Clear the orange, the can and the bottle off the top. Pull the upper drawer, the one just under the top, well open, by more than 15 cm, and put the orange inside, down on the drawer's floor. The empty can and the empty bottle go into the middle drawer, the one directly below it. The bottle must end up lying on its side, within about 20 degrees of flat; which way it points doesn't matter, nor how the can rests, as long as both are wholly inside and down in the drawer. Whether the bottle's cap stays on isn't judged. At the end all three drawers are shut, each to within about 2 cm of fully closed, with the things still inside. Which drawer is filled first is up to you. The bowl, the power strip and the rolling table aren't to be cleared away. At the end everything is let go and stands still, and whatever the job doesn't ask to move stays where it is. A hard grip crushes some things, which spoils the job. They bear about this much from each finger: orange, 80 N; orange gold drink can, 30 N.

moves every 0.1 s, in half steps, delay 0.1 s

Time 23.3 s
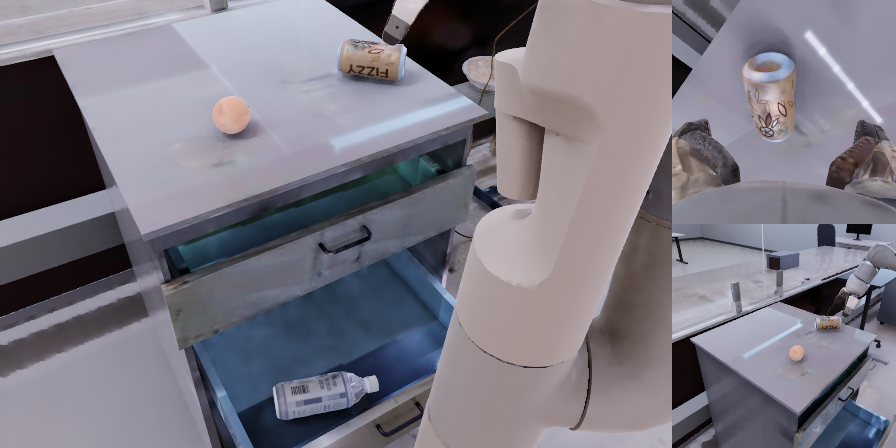C543 R525605482462590521527489596115e606567393

R489518512
R495508504
hold
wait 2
R491522505
R481544511
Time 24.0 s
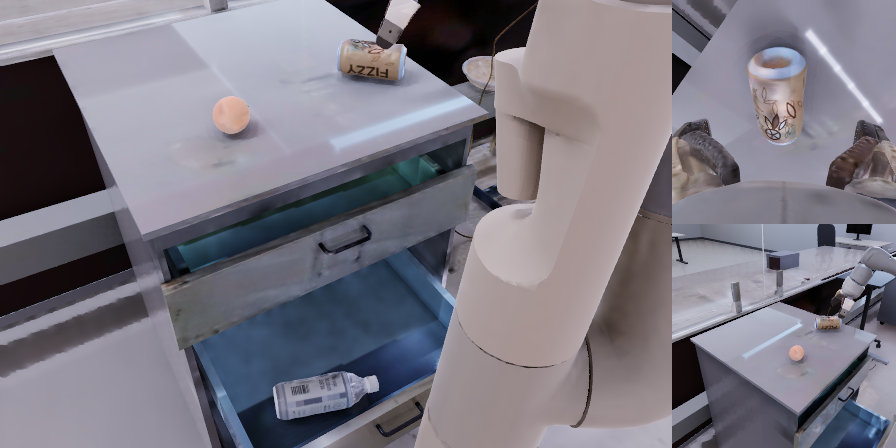C543 R524608484462590521527489596115e605568396

R478556510
R475554507
R479548505498498501492
R479544505498498501492
R483538506498500501484
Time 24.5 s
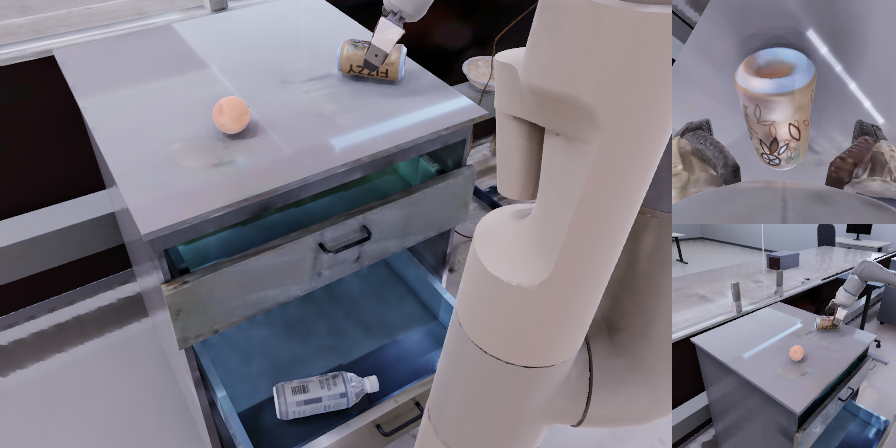C543 R519620487462590521527489596110e605570400

R484534503498498501484
R490520501500498500484
R496508499499500498484
R497500499500500500484
R497500499500500500484
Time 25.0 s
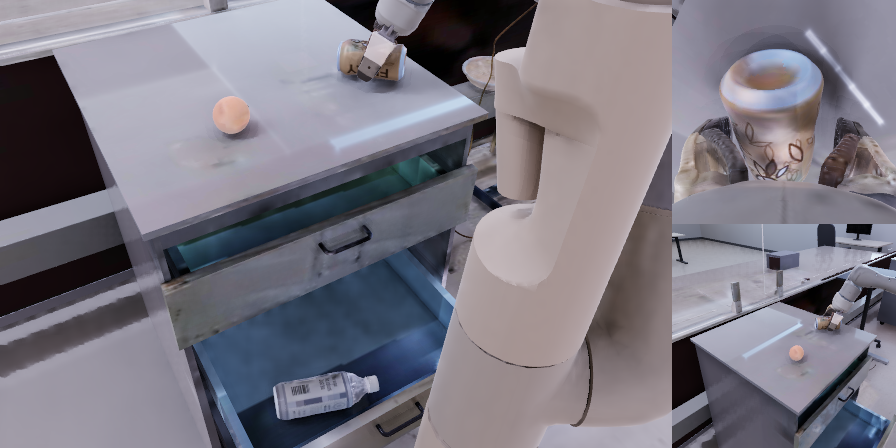C543 R516625488462590520526490596081e605572402

R500500500500500500484
R502500499500500500484
R502486499500500500484
R502474499500500500484
R498456501500500500492
